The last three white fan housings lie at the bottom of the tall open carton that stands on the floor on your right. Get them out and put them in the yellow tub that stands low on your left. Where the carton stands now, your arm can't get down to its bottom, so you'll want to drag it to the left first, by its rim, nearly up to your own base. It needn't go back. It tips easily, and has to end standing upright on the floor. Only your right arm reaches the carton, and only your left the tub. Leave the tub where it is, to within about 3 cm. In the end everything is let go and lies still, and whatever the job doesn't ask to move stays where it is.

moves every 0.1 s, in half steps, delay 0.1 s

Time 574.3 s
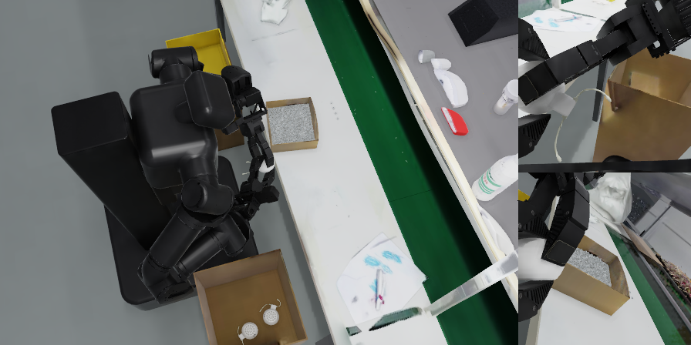C567 R508909428530533590556570456050e426864313 L507909421534564431452575545066e420889506

R496490507
R496490507
R496490507
R496490507
R496490507
R496490507
R496490507
R496490507
R496490507
R496490507
R496490507
R496490507503498499533
R494490504503498499533
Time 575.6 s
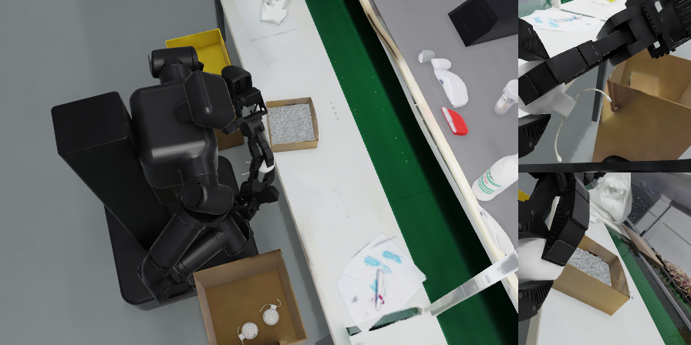C567 R508909428530533590556570456051e426864313 L507909421534564431451575545066e420889506

R495490496502500501528 L502502501
R497500484500502500512 L501502504
R503502459497502501500 L503504530500498500490
R507506439496500505500 L505506556501496504490
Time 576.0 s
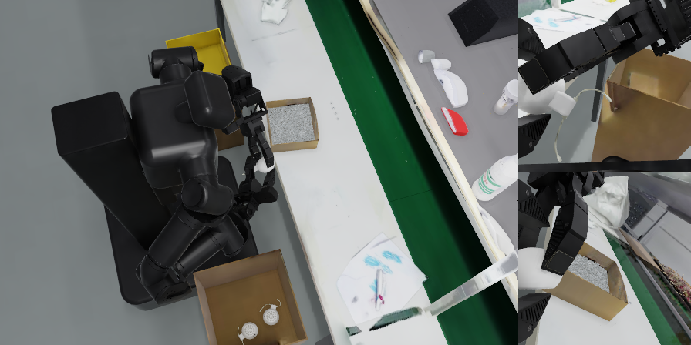C567 R507906427530530591556571458081e425862312 L507909422534563430451575545066e419888507

R522518431494502506500 L498512571501490509490
R532532433491504508500 L487512572501488511490
R536536434491504508500 L482510570500488513490
R536536434491504508500 L478510569499484515490
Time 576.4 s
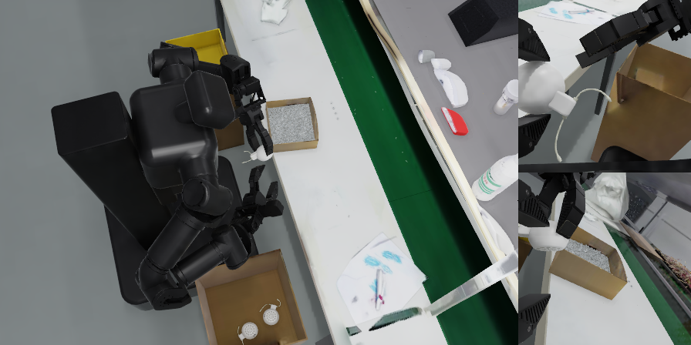C567 R510909415529534589551574455082e426858308 L505911435533565432444572541066e414883513

R538538435489504509500 L472510567499482515490
R539536437489504509500 L468510565501484515490
R537536436489506507500 L466510565501482515490
R534540435487506506500 L465512564501480517490
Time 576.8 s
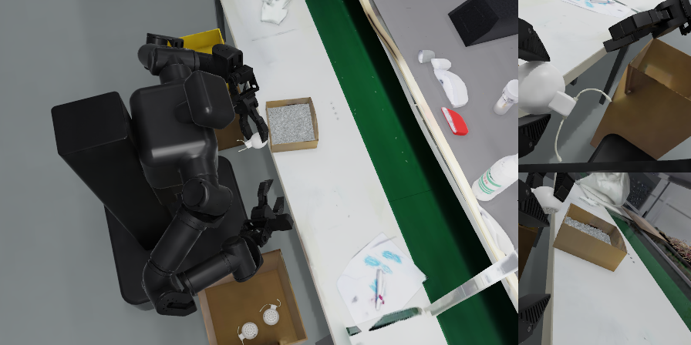C567 R517916403529541587544575450082e431857304 L500913448534569436432565533066e404876517

R530540434487506508500 L465514562499482516490
R524536432487508506500 L466516565501482515490
R515536429486508506500 L466518567501480515490
R506538428485506508500 L465516564501480515490
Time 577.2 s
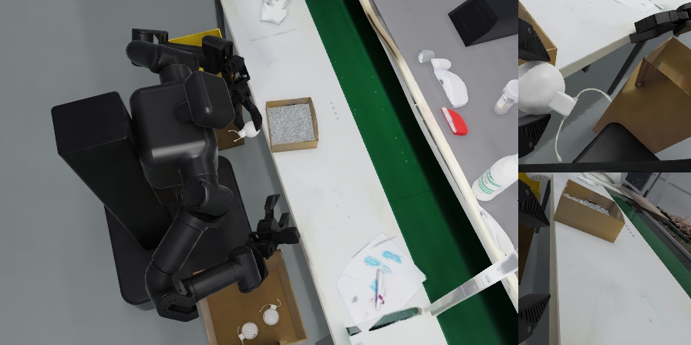C567 R521923391530549582537573443082e433855302 L493916461534572440421557523066e393869517

R501536427486508506500 L465518564501480515490
R494534427484508505500 L466518565501480515490
R488534427484508505500 L466520565501480515490
R486532426482508503511 L468520565502480513490
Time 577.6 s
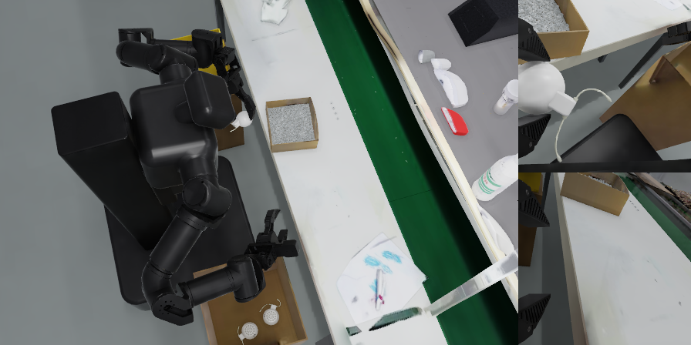C567 R520930378531558575531568434082e431851300 L486919474535576445413548512066e385864513

R479532428482508503511 L468522565502480513490
R479530430484508505509 L469522564502482513490
R476532431484508505500 L469522564500482513490
R475534429482506503500 L469522564501480511490
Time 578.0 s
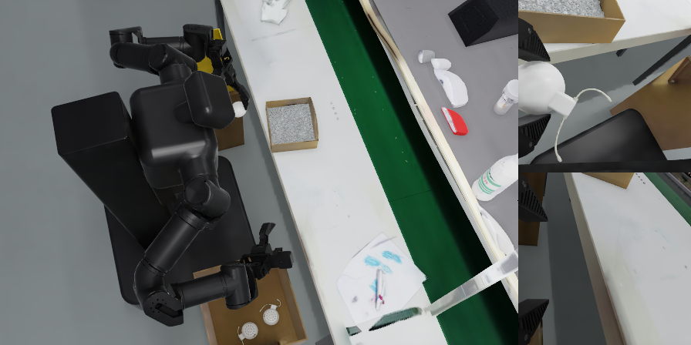C567 R516936365533567567526562425092e426846301 L480923487534580451408539500066e380861510

R473534433482506503500 L468522565503480511490
R475536433482506505500 L467522563502480513490
R475538433480506504500 L467522563503480511490
R477538434480506504500 L467522563503480511490
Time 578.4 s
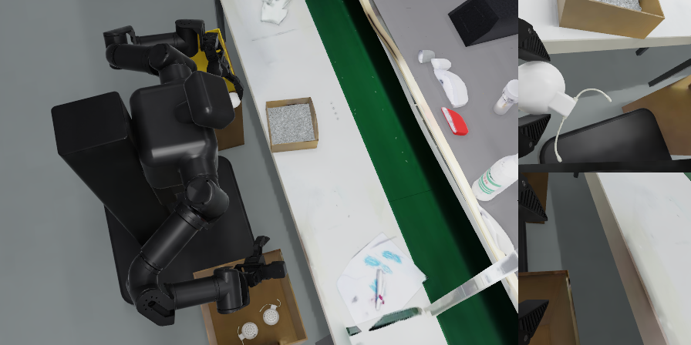C567 R511943352534575557521553418093e423842301 L474928499534583456406532487066e376859508

R479540436482506505500 L467520563501480511490
R480544437481504506500 L465520562501480511490
R480546439483504507500 L463522562503480511490
R483550442483502507500 L463522562503478511490
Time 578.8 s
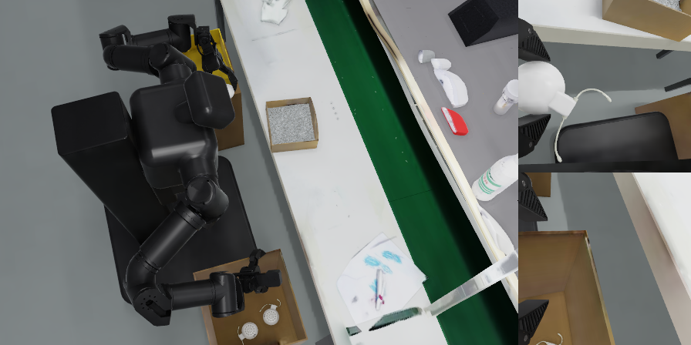C567 R507951340532583545516542411093e421841302 L467932512534586462407525474066e374858506

R486552445481502506500 L463520562501478511490
R489550448481502506500 L462520559501480511490
R489552448483502507500 L461520561503480509490
R489554448483502507500 L461520561503480509490
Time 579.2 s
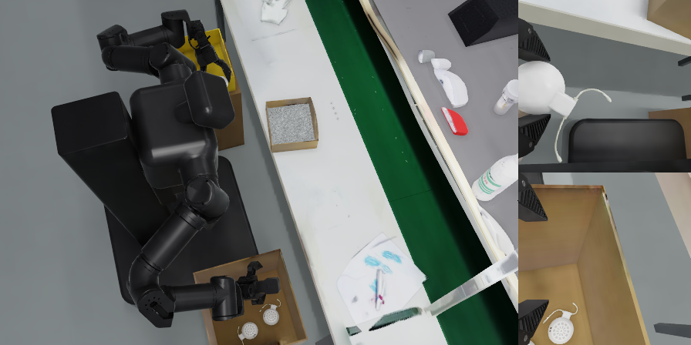C567 R503962329529590534513531406093e423843301 L460937524533589468410519461066e373857505

R489554450481502506500 L461518561501478511490
R488556452481502506500 L462518559501478511490
R488556454481500506500 L462518559501480509490
R489556455483500507500 L462518559501480509490
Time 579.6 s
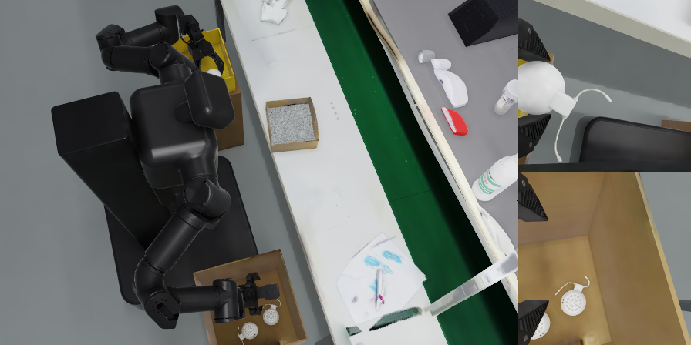C567 R501973319525595521510519402093e427848302 L452941536530592474416513447066e373857505

R489556456483500507500 L463518562503478509490
R488558454481500506500 L463518562503478509490
R484558457481500506500 L463518562501480509490
R484558457481500506500 L463518562501480509490
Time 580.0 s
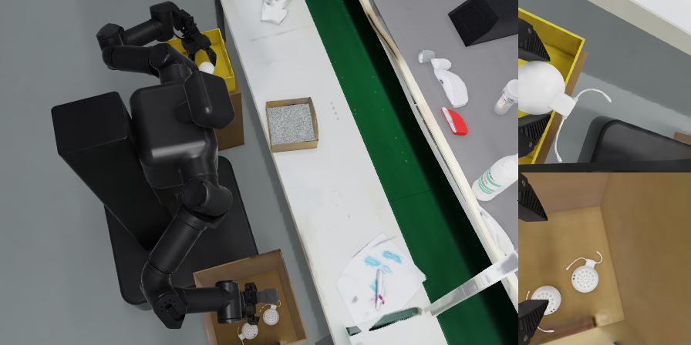C567 R497985310520598508509507401093e431855303 L444945548527594479424508435066e374857506

R486556460481500506500 L465520562501478509490
R486556460481500506500 L466520560501478509490
R485558462482500505500 L466520558501478509490
R483560463482502505500 L466522558501478509490
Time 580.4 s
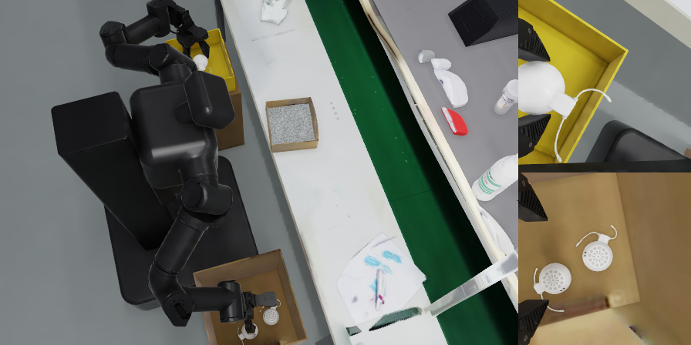C567 R494996301515599495509493401093e435862306 L436949560524596484435504424066e377857510

R483556467486502504500 L468522553501480509490
R492536480491500501500 L481514534503488505490
R495530484493500502500 L486516525501492504490
R497532484493500502500 L486520523501492504490
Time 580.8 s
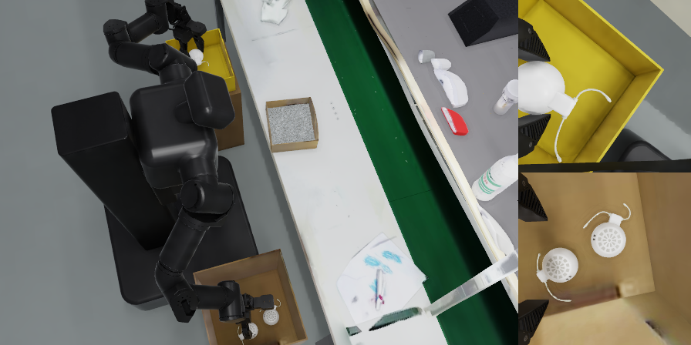C567 R490999296512598486509485402093e438869309 L430953569521597487444501417066e379858513

R499530485 L489520522501492503490
R499524489496500501500 L491518516501492503490
R498520487 L493512515501494503490
R499516491 L494510513
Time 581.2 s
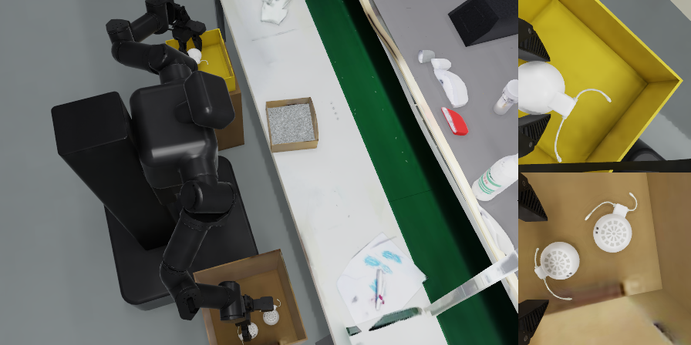C567 R490999294511598483509482402093e441872312 L428957573519598489448501414066e382859514

R499512491496500501500 L494508511499498502490
R498510493 L495506509499496502490
R500510494 L498506508
R499510491 L498506508
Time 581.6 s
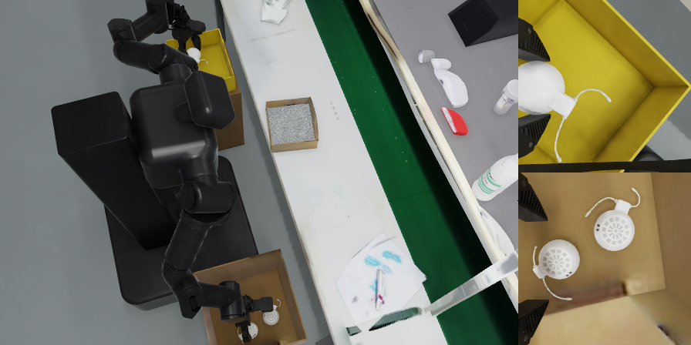C567 R489999293511598482509481402093e443874313 L427959575518598489450500413066e383860516

R501510492 L498506508500498500490
R500506494497500501500 L498504506
R499502496
hold
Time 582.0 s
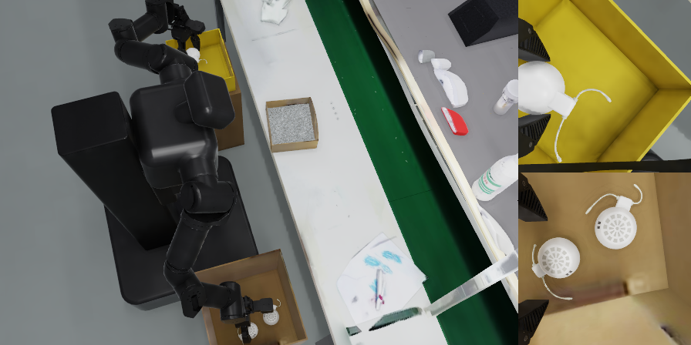C567 R489999292511598481509480402093e444875314 L426960576518598489451500413066e384860516

R499500496
R499500496
R499500496
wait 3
R505518497 L496520501
R510534495 L492538504
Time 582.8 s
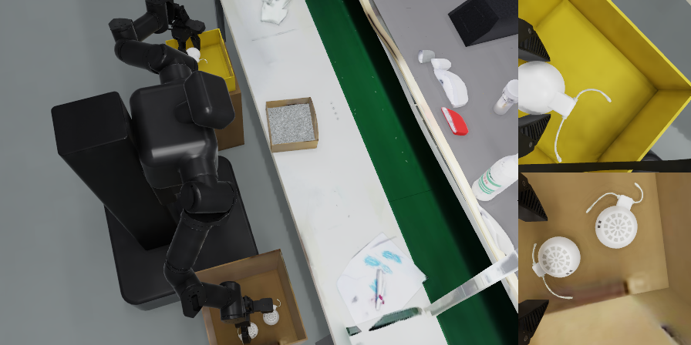C567 R489999291511597480509479403093e445876315 L426960576519598490451500413066e385861517

R513548498500502500500 L487556502
R514554496 L489564503
R512554495 L490564499
R511550493 L494558498
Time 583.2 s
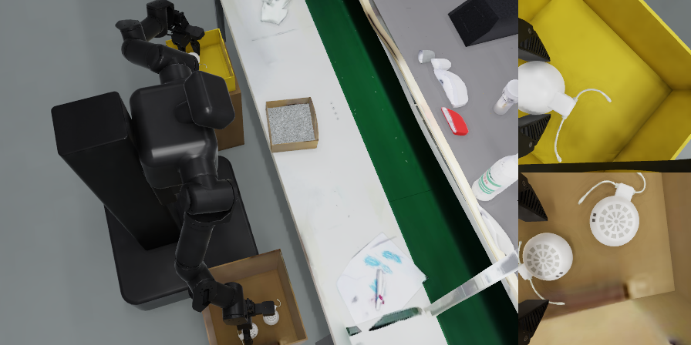C567 R491999290511597480509479403093e454883321 L425972577519598490451500413066e391864520

R508536496 L498542499
R506522500 L500530500
R504510499500502500460 L500514500499498502518
R504502501500502500460 L499504497499498502518
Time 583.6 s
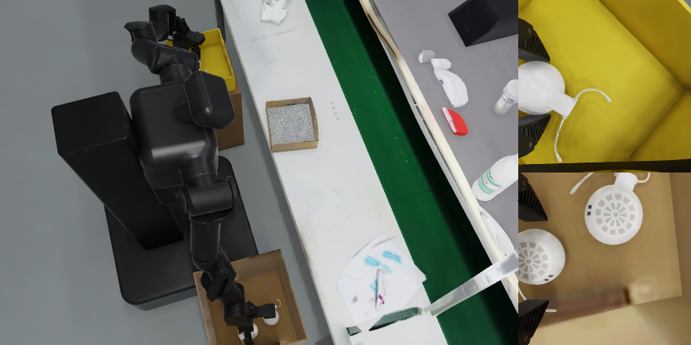C567 R492999289511597480509479403090e467888330 L424979577518598490451500413067e399868522

R503498503503500499460 L499500497500500500516
R500496500500500500472 L497500497500500500507
R497492495500500500476 L497476495500502500500
R499490496500500500476 L498452493499502497500
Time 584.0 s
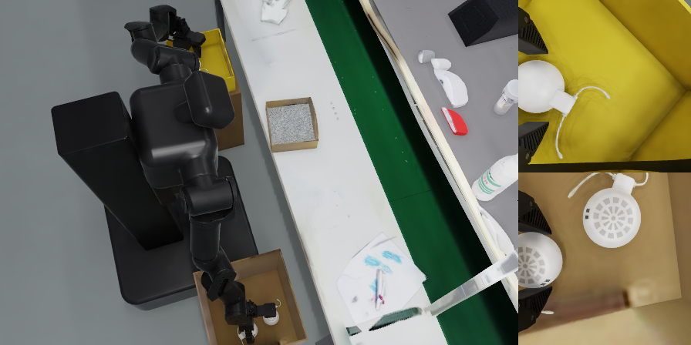C567 R492999290511598481508480402065e466888329 L425979577518598490451500413083e397867522

R499466497502502501476 L519434475497510491500
R504442508 L536430455496516486500
R506430513507502498490 L538446453496516486500
R507432523513504500490 L534462459498512487500
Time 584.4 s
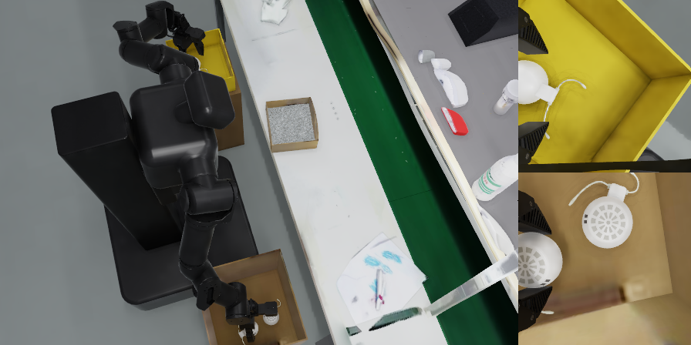C567 R493999292510598483507482402065e455883321 L430966571525596486445502416083e387863517

R510432522510504501490 L534470459497512489500
R511452512506502500490 L521480469498508493500
R510454516509502499490 L523482469499508491500
R510444526513504500490 L527480461497510489500
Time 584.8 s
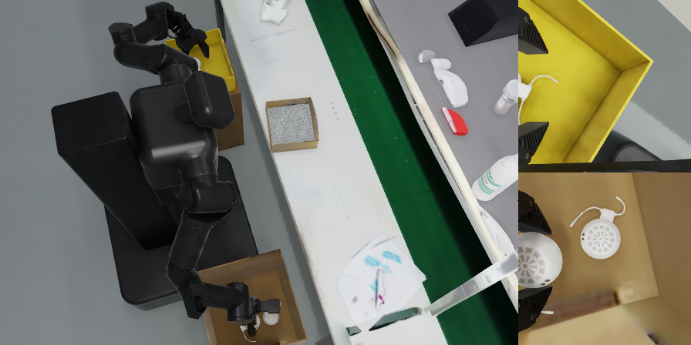C567 R494999298509599490504490401065e446875313 L436961563531593482440505420083e383862513

R516434528513504500490 L533476456495512488500
R512452514508504501490 L523482468496508492500
R512454516508504501490 L519482466498508493500
R512444527513504500490 L524478457497510489500
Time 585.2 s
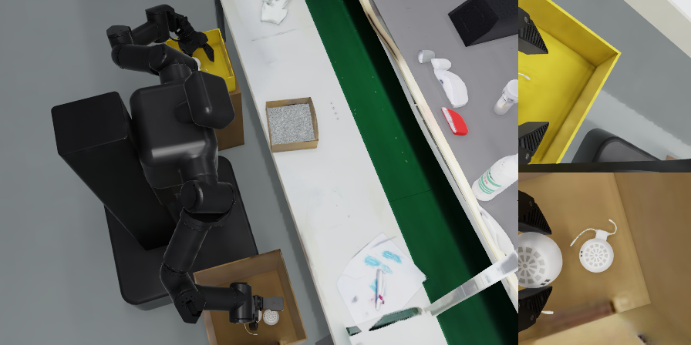C567 R496999304508600498500498400065e442869308 L442957556536590478435508424083e381862511

R519436531515502499490 L528476452495512488500
R511454518510502501490 L519482466498508493500
R511454518511502499490 L519480466499508491510
R512444529515502499490 L520476456497510489510
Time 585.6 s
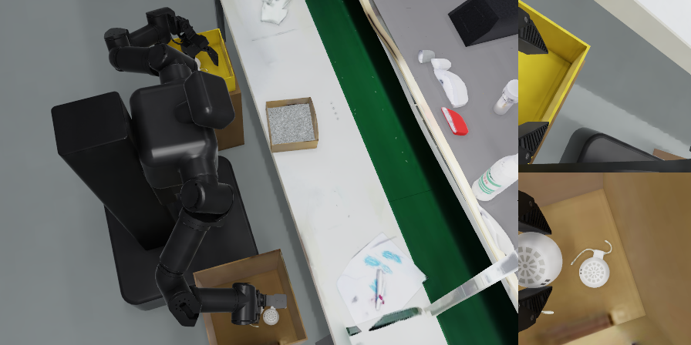C567 R499993310507599508498508400065e439865306 L448953548541587473431511429084e378862508

R515436532515502499490e483482493 L524474451495510488508
R512454521511502499490e488490498 L516482465496506492500
R512454523513502500490 L516482465498508493500
R509444530515500499490 L519476456497510491500
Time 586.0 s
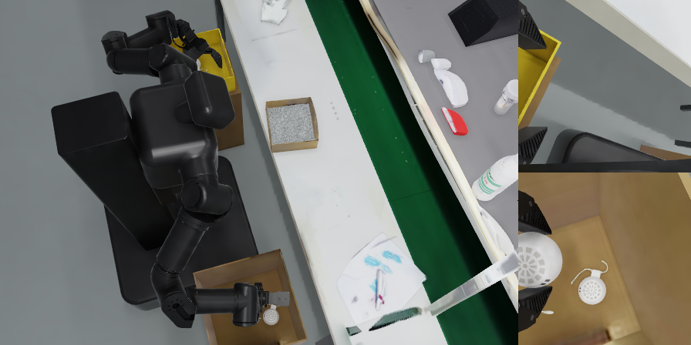C567 R500982316508598518496519402065e437861304 L452948539546583469428515433093e377862505

R514436534516500497490 L523472449495510490500
R508456521511500499490 L514482463496506494500
R508456521513500498490 L516482463496508492500
R504444533518498497490 L519476454494510492500
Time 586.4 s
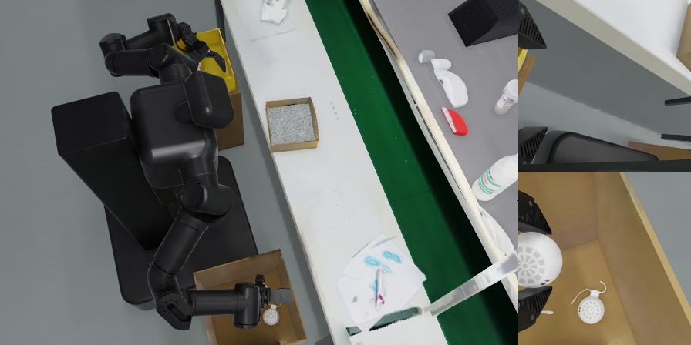C567 R502972323509595529496529404065e435858303 L457943531550579464425518436093e375862502

R508438534518498495490 L523474449495510490500
R505456523511498497490 L514482463496506492500
R503456522512498495490 L516482463496506494500
R503446537518496495490 L523476455494508492500
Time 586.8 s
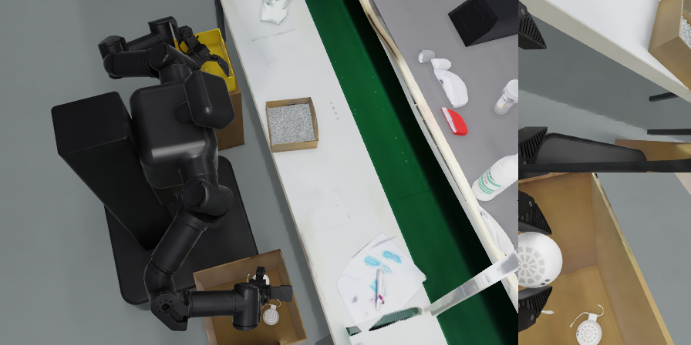C567 R503961330510591540498540409065e433854301 L461939523552575459423521440093e374862500

R502440539519496494490 L525474447492510491500
R503458524512498495490 L516482463494508494500
R500460527512496495490 L518482464494506494500
R499448542519494494490 L527478456494508494500
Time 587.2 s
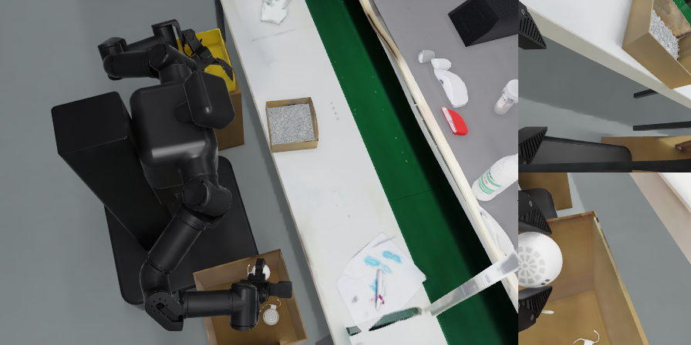C567 R504951337512585551502551414065e430850300 L465934515554569453421523443093e374863499

R502442547521494492490 L531476449492510491500
R502462528513496494490 L522482465494506494500
R500464532513494494490 L522484463493506496500
R497454547519492494490 L529480455492508493500
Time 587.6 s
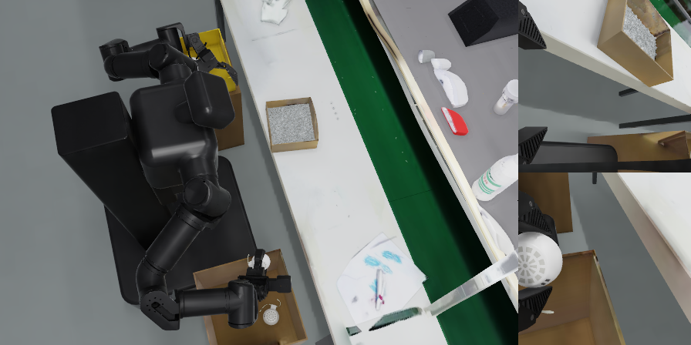C567 R504942346514577562508561421065e428847300 L471930507555564447419524446093e375864498

R498450552520490492490 L536476448490510491500
R498468531513494494490 L523484468493506496500
R497472535513494494490 L524484466493506496500
R496464551518490491490 L532480454490508492500
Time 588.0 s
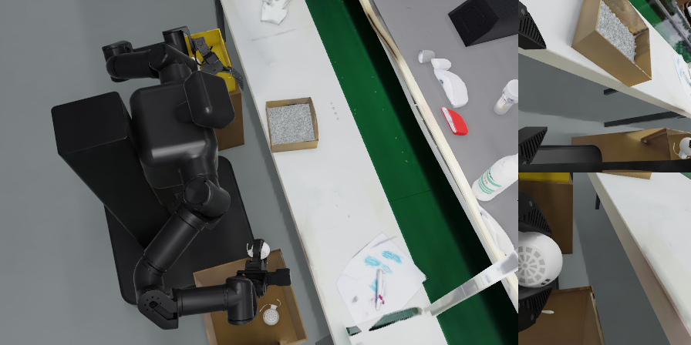C567 R504934354514569571515570430065e426845300 L477926499555558441418525448093e377866499

R492460563520488490490 L536476447488510492500
R492466565520488490490 L536478447487510494500
R491468566520488490490 L535478444487510494500
R493470567520488490490 L533478443487510494500
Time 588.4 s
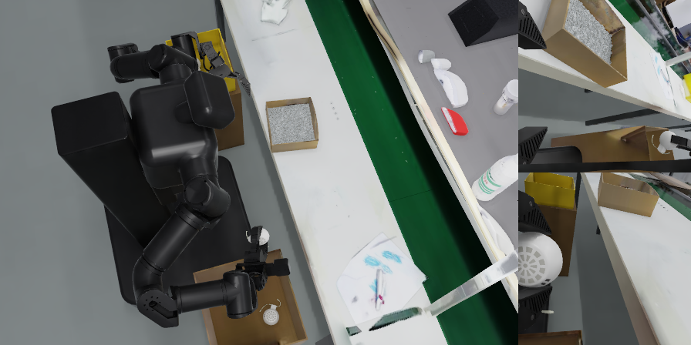C567 R503926367513557581526577442065e426845301 L484921488554550433416525451093e380870500

R494472570520488490490 L531478443485510493500
R493476573520486490490 L530480440483510493500
R493476573520486490490 L528482440483510493500
R493476573520486492490 L522482438483508494500
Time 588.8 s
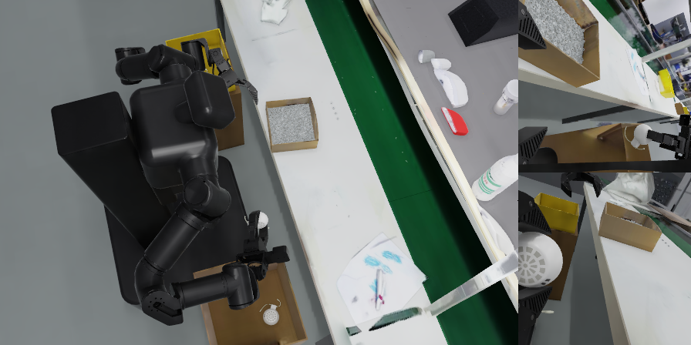C567 R501921380509544589537582456065e427849302 L491917477552539424414524454093e384874500

R493478573520486492490 L517482436482508496500
R495480574520486490490 L515482435482508496500
R496482572520486490490 L509482434481508494500
R496482572518486489490 L505484432480508496500
